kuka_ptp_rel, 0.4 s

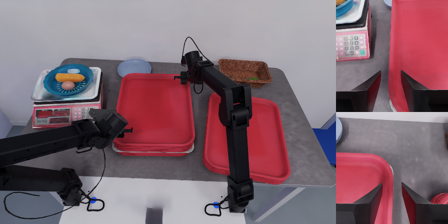R joints 19 124 109 -35 10 12, 552 -139 126, 63 4 -78, 6 -100 0, 34. L joints -51 59 35 -32 -39 -39, 245 187 131, 75 8 -65, 6 -100 -5, 34. Camera -273 -23 840, 65 -1 -76, 3 -100 4

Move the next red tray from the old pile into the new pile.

R: PTP_REL {A1 0.44, A2 0.85, A3 1.38, A4 -0.63, A5 0.14, A6 0.39}
R: GRIP(34.6)
L: PTP_REL {A1 2.06, A2 -1.12, A3 -0.61, A4 0.53, A5 1.63, A6 1.95}
L: GRIP(35.0)
